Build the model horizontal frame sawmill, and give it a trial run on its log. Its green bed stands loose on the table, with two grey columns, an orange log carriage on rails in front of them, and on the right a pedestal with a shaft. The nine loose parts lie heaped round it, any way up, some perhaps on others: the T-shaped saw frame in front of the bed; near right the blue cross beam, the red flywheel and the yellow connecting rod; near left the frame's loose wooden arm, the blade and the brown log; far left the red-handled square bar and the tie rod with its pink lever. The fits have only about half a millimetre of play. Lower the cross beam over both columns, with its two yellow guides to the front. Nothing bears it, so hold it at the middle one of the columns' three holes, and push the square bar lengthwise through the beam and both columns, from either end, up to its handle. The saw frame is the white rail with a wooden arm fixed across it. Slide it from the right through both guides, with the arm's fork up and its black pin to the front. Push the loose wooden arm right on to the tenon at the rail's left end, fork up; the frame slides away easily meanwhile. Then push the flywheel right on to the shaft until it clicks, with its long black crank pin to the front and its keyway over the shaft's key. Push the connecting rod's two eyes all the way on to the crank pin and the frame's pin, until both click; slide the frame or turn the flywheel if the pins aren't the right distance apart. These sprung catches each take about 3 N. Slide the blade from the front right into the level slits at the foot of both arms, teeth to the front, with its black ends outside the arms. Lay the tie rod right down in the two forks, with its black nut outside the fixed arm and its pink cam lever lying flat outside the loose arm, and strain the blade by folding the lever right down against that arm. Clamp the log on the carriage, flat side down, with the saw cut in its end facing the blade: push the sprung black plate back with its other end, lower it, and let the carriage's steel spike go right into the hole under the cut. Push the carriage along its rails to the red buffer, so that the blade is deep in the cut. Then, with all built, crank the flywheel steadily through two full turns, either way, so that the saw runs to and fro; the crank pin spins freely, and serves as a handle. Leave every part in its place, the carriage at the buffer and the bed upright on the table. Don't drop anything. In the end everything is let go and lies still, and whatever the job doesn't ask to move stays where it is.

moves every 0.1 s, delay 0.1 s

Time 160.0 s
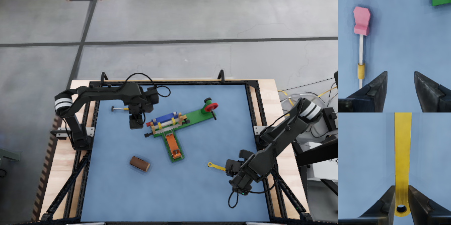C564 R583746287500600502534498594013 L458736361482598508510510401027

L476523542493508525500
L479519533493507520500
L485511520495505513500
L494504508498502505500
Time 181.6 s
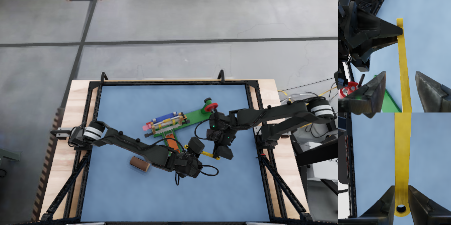C564 R553732304463573443506563577013 L536721305570563534460574446030

L501502499499498500500
L501502499
L501502499
L501502499500499499500
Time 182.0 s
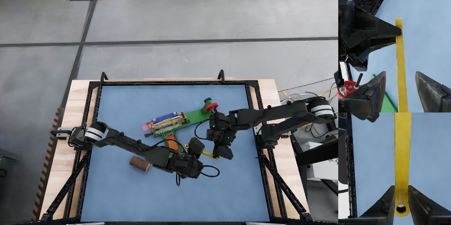C564 R553732304463573443506563577013 L536722304569563535461574444030

L500502499
hold
hold
hold
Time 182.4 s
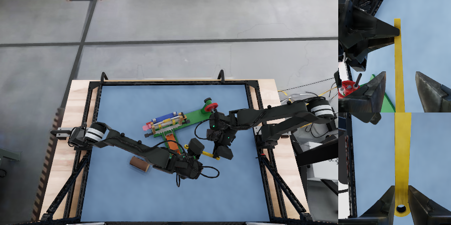C564 R553732304463573443506563577013 L536723304570562535462574444030

hold
L503501501500500500492
L506503503500500500492
L506504502500500499495
L505505502
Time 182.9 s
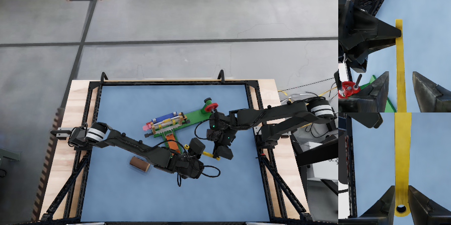C564 R553732304463573443506563577013 L538723305570562535463574444024

L505505502
L505504502
L505503502
L504503502
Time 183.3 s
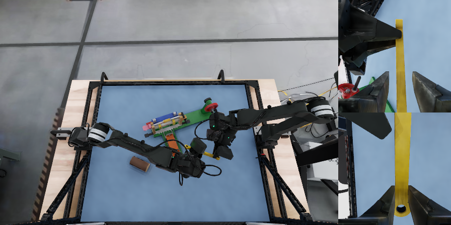C564 R553732304463573443506563577013 L540725306570562535463574444024

L503503501500499500500
L502502501
L502502501
L503502502
